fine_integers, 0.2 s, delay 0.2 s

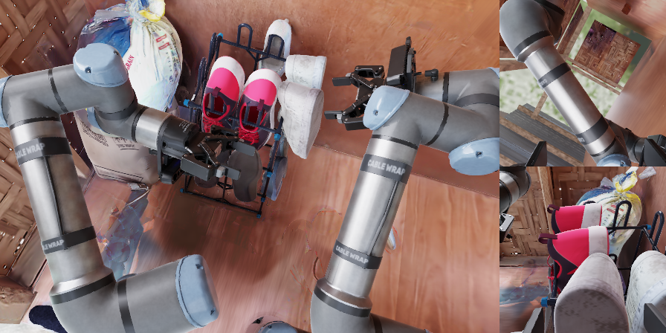R 488 -115 636, 1 85 -52, 100 -1 0, 88. L 279 5 647, -9 -99 9, 87 -12 -48, 87. Camera 3 -14 1227, 42 2 -91, 28 -95 11
48839,-11495,63642,-16068,-15974,-9078,8760,27882,547,64651,9518,14687,-16919,8693

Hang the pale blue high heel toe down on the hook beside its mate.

46976,-13082,66210,-16071,-15979,-9084,8760,27872,549,64657,9527,14686,-16920,8760
